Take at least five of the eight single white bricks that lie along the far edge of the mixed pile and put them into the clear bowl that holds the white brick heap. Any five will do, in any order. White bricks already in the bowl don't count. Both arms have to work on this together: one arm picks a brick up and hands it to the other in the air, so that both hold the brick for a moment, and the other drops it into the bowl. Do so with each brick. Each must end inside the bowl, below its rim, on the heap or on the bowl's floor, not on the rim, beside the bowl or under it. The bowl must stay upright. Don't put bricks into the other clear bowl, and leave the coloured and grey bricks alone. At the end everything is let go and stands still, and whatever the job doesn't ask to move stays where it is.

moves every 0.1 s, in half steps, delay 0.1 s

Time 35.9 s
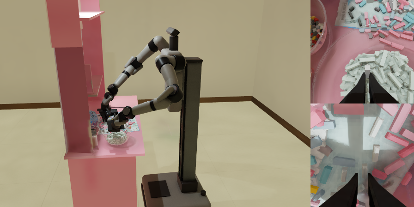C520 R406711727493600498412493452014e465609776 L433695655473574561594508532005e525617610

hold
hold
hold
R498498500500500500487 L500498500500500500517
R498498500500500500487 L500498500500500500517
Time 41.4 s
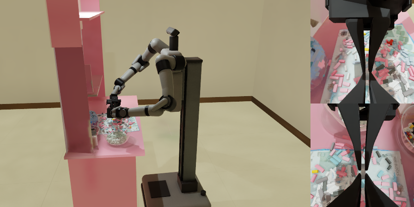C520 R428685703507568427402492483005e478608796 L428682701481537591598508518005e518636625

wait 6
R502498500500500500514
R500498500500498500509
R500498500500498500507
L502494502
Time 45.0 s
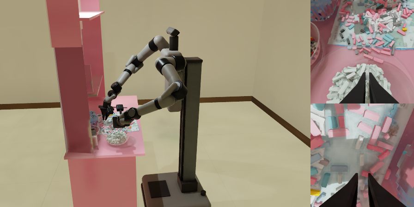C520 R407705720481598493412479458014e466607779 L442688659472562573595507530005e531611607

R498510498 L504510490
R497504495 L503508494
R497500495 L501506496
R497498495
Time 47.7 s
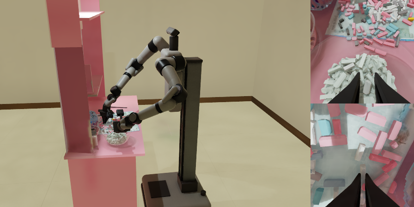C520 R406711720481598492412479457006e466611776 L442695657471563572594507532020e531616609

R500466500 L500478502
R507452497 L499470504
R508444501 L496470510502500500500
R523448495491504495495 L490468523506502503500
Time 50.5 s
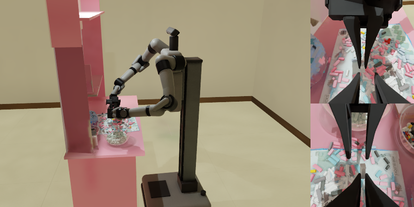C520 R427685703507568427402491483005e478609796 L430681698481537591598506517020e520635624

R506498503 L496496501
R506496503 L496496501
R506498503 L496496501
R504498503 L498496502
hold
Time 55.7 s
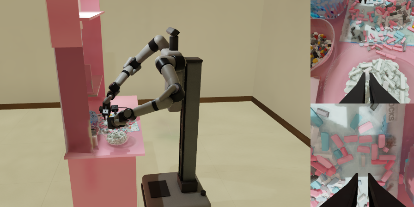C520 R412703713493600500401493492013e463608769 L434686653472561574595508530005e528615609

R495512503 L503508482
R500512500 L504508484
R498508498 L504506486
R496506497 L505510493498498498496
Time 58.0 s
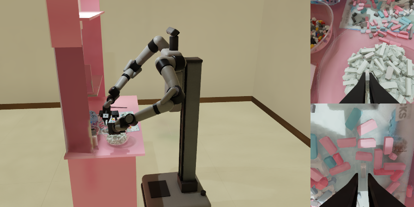C520 R411711714493600500401493491013e464613766 L435694649470563572594508533005e528619611

R500500500500500500487 L501500504502502500516
R500498500500500500487 L501498504500502500516
L502498502500502500513
hold
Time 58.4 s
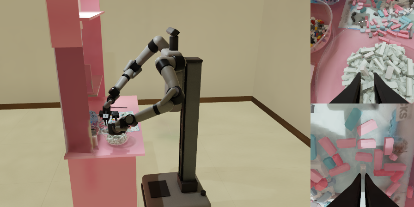C520 R411712714492600500401493491005e464613766 L435695649470563572594508532018e528620611

hold
hold
hold
R500482500 L500488502
R500466500 L500478502
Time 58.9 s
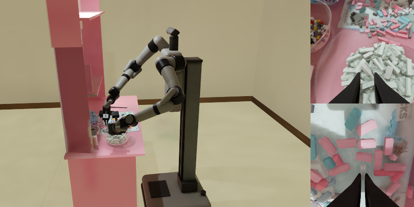C520 R411711714492600500401493491005e464612766 L435695649471563572595507532019e528619611

R504452499 L499470506
R503444505 L496470510502500500500
R516450500488498496496 L494468527506502501500
R523454495475496494496 L491466543508502501500
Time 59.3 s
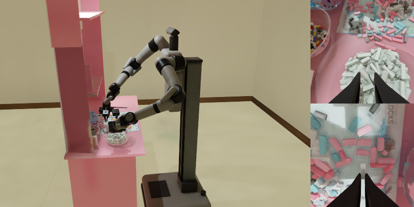C520 R412703712492600498401492490005e463609770 L436691651472562573595507531019e528617610

R522466501469496493496 L488464563512506504500
R517474505469496493496 L487468569515508504500
R517492509481498493496 L490480549512504504500
R519492505481498495496 L492480553512506504500
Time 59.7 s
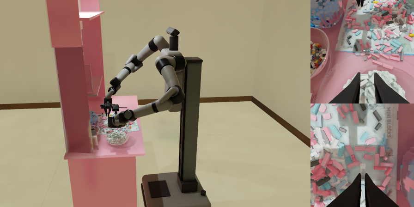C520 R416696710496597477401493487005e466606780 L434686662474556579596506528019e528619611

R519482493470496495496 L490478563514508504500
R516486499479498495496 L492482553512508502500
R515494506481500495496 L492484553512508504500
R521486493473496494496 L488484561514508504500
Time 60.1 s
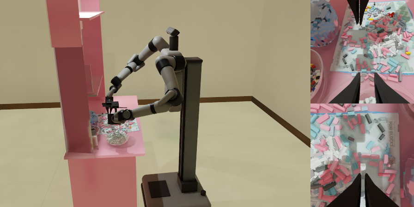C520 R419693708500592462401494486005e470606787 L433683672476549584597506524019e526624614

R517488497478498497496 L492488551512506504500
R518490503481498495496 L494492552510506504500
R521484495474496496496 L490492553510506504500
R517488497479498495496 L492492549510504502500
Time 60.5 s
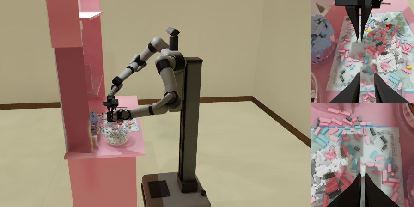C520 R422690706503585447402493484005e473607791 L432681682479542588598507520019e524628617

R516492500483500495496 L493492543506502501500
R515490496483498495496 L492496535502502500500
R514488498484498498496 L492496537
R510492502490498498496 L490494525
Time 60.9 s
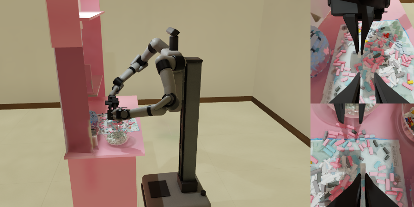C520 R425688704506577436402493483005e476608794 L431681691482538591598506517019e522632620

R510492502492500497496 L491498517
R508490499492500497496 L492500515
R508490499490498498496 L493500517
R508492499492498499496 L492498515
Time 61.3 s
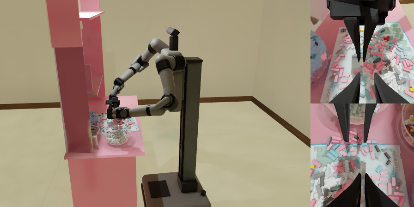C520 R426687704507572431402493483005e477609796 L431681695482537591598506517019e520634622

R508494501494500497496 L492498511
R506492501494500497496 L492500511
R508488499492500497496 L492502513
R506492501 L493502509
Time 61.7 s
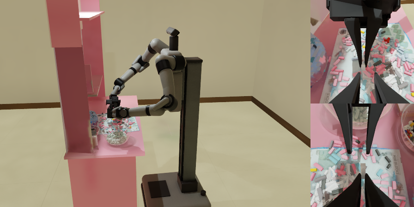C520 R427686703508569428402493483005e478609796 L430681698482537591598506517019e520634623

R504496503 L493500503
R502498502 L494500497
R502496502 L494498499
R502498502 L494498499
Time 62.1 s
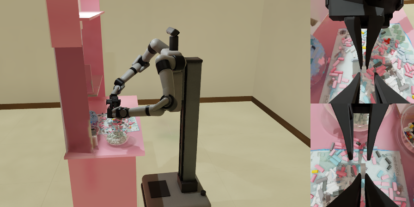C520 R427685703508568427402493483005e478609797 L430681698482537591598506517019e519635624

R502498502
hold
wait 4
L499502504
L496504510
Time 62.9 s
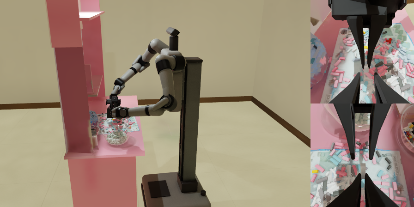C520 R427685703508568427402493483005e478609797 L429682698481538591598507518019e519635624

L496504512
L496500510
L497502508
L497502508
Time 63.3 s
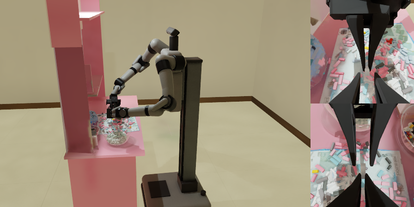C520 R428685703508568427402493483005e478609797 L428683700481538591598507518019e518636625

L499500506
L498498502502500502481
L500498500502500502481
L500496500502500500493
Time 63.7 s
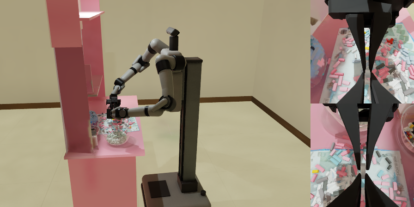C520 R427685703508568427402493483005e478609797 L428683701481538591598507518005e518637626

hold
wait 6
R500498500500500500514
R500498500500500500509
R500498500500500500507
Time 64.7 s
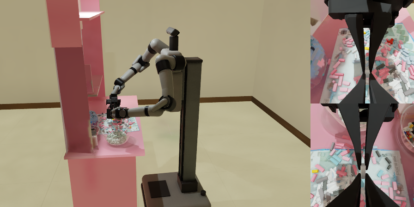C520 R427685703508568427402493483010e478609797 L428683701481537591598507518005e518637626

hold
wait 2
R498496516502500502500 L502496490
R493496533506500503500 L505492479
R484502554517500505500 L510490459
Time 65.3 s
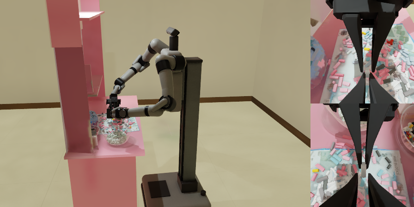C520 R427685705508568427402493483014e479608797 L428683701481537591598507518005e518636625

R478508563527500506500 L514490448
R472510562535498511500 L519496440494498499496
R474514561537498512500 L526502435490496496496
R477516555537498510500 L527502431488494496496
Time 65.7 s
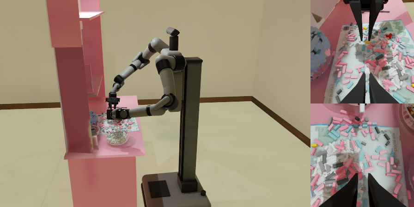C520 R424688716505580441402492481014e479603799 L430681690480539590598507519005e521631620

R475516555537498510500 L523504429486494496496
R474518551539496510500 L523506429484492496496
R475518545537496510500 L521508430484490498496
R473522542537498510500 L523510431484490498496
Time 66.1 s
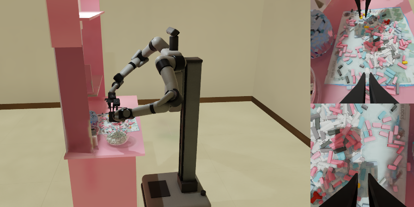C520 R420692728500593464403491477014e477599798 L435682677477547585597507522005e526623613

R473524546539498510500 L525512431484490496496
R475528543535496509500 L525512431484492496496
R476524535527496508500 L522512437486492496496
R483516522517500505500 L515508458490494498496
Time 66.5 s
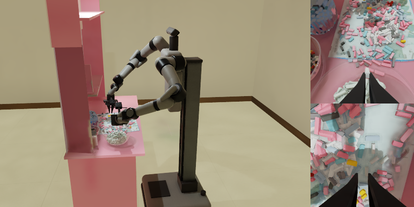C520 R416698737495599487404492473014e474599794 L439684663474557578596506527005e530615609

R488516514514500504500 L513506470494496499496
R488518510512498504500 L511506471494496499496
R490520511510498502500 L511508469494496499496
R493512507506500501500 L508506477
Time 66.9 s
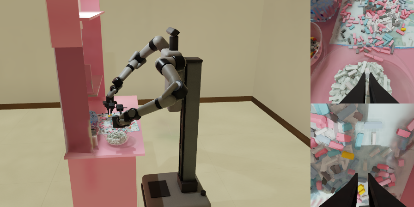C520 R413702741493600497404493472014e472601791 L442686656472561574595507530005e531610607

R496510501 L505506483
R496510499 L505508483498496500496
R496512499 L505510481
R496510499 L505508483496498499496
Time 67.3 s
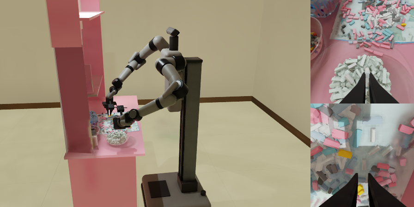C520 R413704742493600498404493472014e471602790 L443687654472561574595507530005e532609606

R496506497 L504506486
R496506497 L504508488
R494506497 L502512488498498500496
R494504497 L502510490
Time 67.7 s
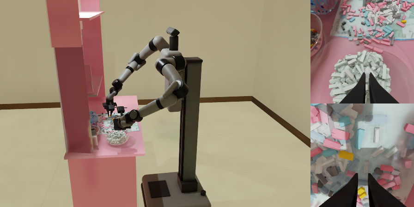C520 R413706742494600499404494472014e471603789 L443688652472562573595507531005e532609606

R494500497 L501504496
R493498495
R493496495
R493496495
R492496497
R494496497
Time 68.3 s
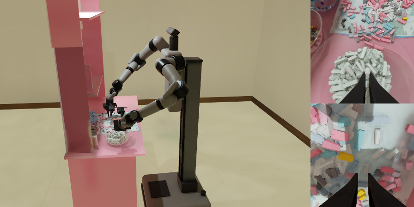C520 R413707742494600499404494472014e471604789 L444689651471562573595507531005e532609606

hold
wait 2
R497502506502502502500 L500506498
R496504512502506502500 L498514498
R498510510 L500518498
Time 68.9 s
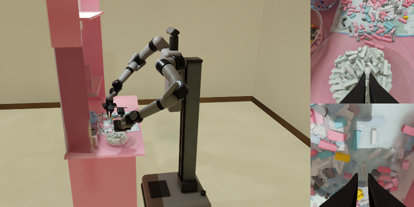C520 R412707742492600499404492472014e471604788 L443691651471563572594508532005e532611607

R499512508 L500514502
R499510504 L500510502
R500510500 L502508502
R500512498 L504510503
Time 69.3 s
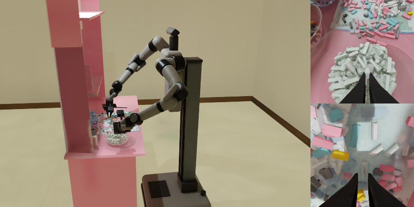C520 R412709744492600500404492474014e471605788 L443693650470562572594508532005e532613608

R502512498 L504508503
R502510498 L504504503
hold
hold
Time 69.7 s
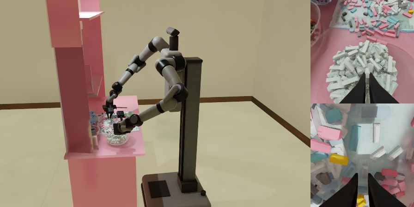C520 R412711744492600500404492474014e471607787 L443694650470562572594508532005e532615608

L504500503
L504500503
hold
hold
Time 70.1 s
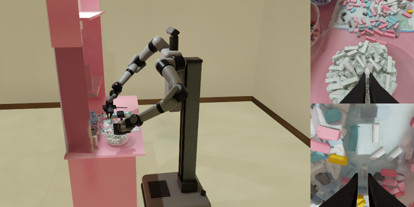C520 R412711744492600500404492474014e471607787 L443695651470562572594508532005e532615608

hold
R500500500500502498487 L502498500498500500517
R500500500500502498487 L502498498498500500517
R502482500 L500488500500498500514
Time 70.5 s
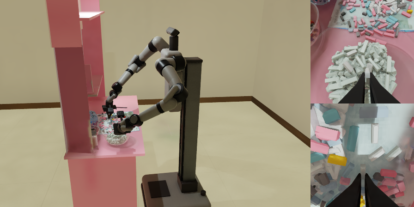C520 R411711743492600500404492475005e471607787 L443695651471563572595508532013e532615608

R502466500 L500478500
R505452493 L497470508
R503444492 L494468511502500500500
R514448472492502499496 L488468524504502501500
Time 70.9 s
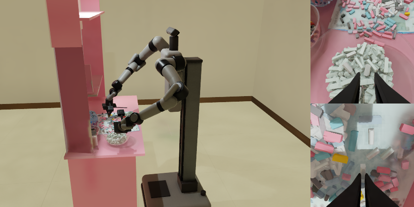C520 R412706741492600499404492474005e471604788 L444692651471563572595507532020e532612607

R523454457484502496496 L484470536506504503500
R520464463486502496496 L484472538508504503500
R515472466480502497496 L482472552512506502500
R514472460470504495496 L480472566514508502500
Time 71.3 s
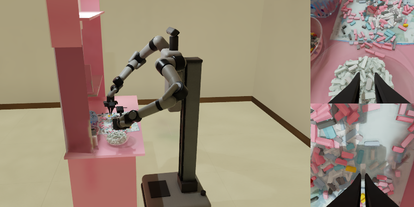C520 R417698732495599489403493475005e472601791 L441688656472560575595507530020e531613608

R510480475479502495496 L482474554512508504500
R521492479479502493496 L482478554512508504500
R523488467471502491496 L480480562514510504500
R516490474479502493496 L482482552512506504500
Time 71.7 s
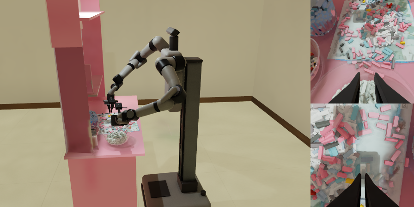C520 R419694724498595468403491478005e474601794 L438683669475551583597506525020e529619611

R514488478479502495496 L482486550510506504500
R517484466469502493496 L479486557512508504500
R516490476477500492496 L482486550512506504500
R518494478479500493496 L482486552510506504500
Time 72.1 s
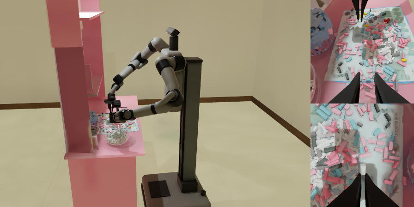C520 R421691718501589454403490479005e476603796 L435682678478544587597506522020e527625614

R517486466473502492496 L480490553508506503500
R514490476479502493496 L484488550510506504500
R515492480483502493496 L487490545506504501500
R514488478483502495496 L487496534
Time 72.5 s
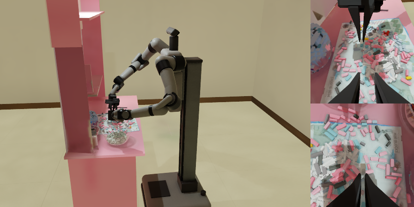C520 R424689712505581441402491480005e477606797 L432681687480539590598507519020e523631619

R511488479483502495496 L486494538504502501500
R508492487488500496496 L488492524
R506492489492500497496 L491496519
R506490487492500497496 L493498519
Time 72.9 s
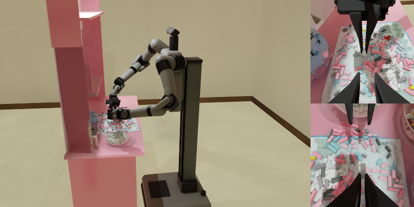C520 R426688708506574434402492482005e478608797 L431681693481537591598507518020e521634622

R506490485490500496496 L491498519
R506492487490500496496 L491498517
R506492489494500497496 L492496511
R506490487494500497496 L492496511
